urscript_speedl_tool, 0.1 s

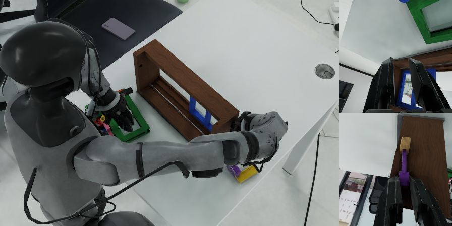R 166 902 555, -27 80 54, -73 19 -65, 13. L -103 954 584, 50 83 -24, 8 23 97, 20. Camera 1054, 0 84 55, 100 0 0

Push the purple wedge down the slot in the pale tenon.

speedl(in_tool([0.021, -0.008, 0.036, -0.02, 0.03, -0.02]), a=5) # right
rq_move(221) # right
speedl(in_tool([0.000, 0.000, 0.000, 0.00, 0.00, 0.00]), a=5) # left
rq_move(194) # left
